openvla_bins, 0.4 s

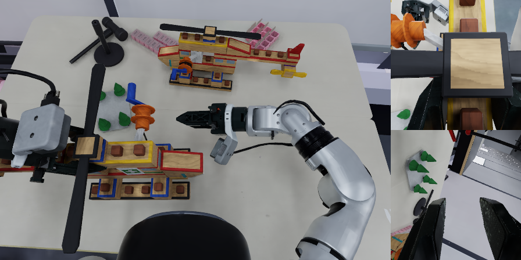R -22 -20 566, -95 1 32, -32 -12 -94, 33. L -140 37 393, 77 23 59, -1 93 -36, 31. Camera 700, 0 -42 -91

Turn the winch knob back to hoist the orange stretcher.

137 127 99 102 113 131 106 137 135 138 127 137 152 0
